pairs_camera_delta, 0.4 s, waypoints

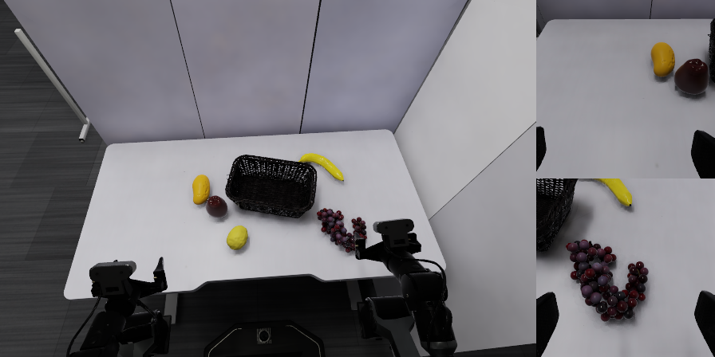R 280 146 752, -4 -30 95, 99 -12 0, 96. L -312 207 698, -10 -44 89, 99 -4 9, 100. Camera 925, 0 -55 -84

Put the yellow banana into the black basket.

R: position x=-8 y=-49 z=+35 rotation rx=-3.7 ry=+0.0 rz=-5.0 grip=-5
